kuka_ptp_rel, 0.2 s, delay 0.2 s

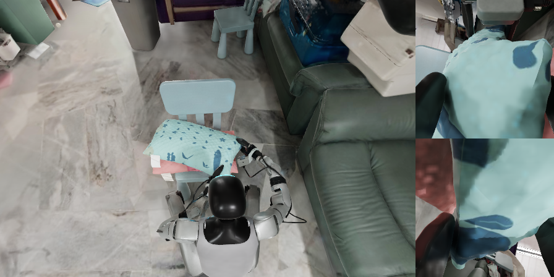R joints -54 -44 13 25 -49 -32 14, 427 -110 436, 76 61 -22, 11 22 97, 63. L joints -29 34 -52 -41 58 38 -10, 273 -16 448, 82 -57 -2, -14 -17 -98, 67. Camera -152 49 1418, 53 0 -85, -4 -100 -3

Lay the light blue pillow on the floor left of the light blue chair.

R: PTP_REL {A1 0.05, A2 -0.04, A3 -0.12, A4 -0.18, A5 0.32, A6 -0.04, A7 0.52}
R: GRIP(22.9)
L: PTP_REL {A1 0.11, A2 0.00, A3 -0.08, A4 -0.04, A5 0.07, A6 0.04, A7 0.03}
L: GRIP(29.1)
